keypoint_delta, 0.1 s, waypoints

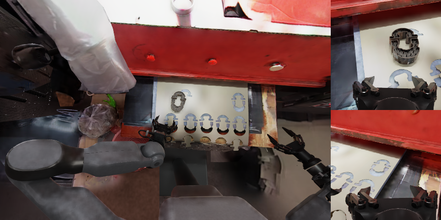R 573 728 3, -33 55 76, 92 -1 40, 89. L 5 805 79, 19 76 62, 95 1 -30, 89. Camera 886, 0 99 16, 100 0 0

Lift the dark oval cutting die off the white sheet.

L524493526506501492498505497
